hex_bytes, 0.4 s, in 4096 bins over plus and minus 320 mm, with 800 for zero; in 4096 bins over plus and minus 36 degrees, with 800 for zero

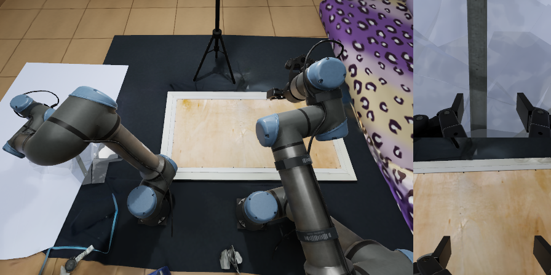R 284 627 494, 2 88 47, 100 0 -4, 88. L -751 958 500, 0 100 0, 80 0 60, 60. Camera 1051, -1 89 46, 100 1 0

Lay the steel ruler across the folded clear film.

80080080080080080000087B7A65F47FE864800517
